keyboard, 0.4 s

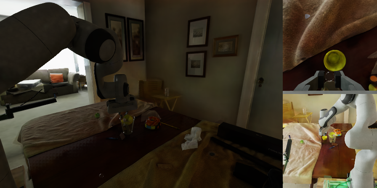R -124 400 872, 4 100 1, 94 -4 34, 17. Camera 480, 0 27 96, 100 0 0

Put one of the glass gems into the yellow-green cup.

> d9 f10 w4 x4
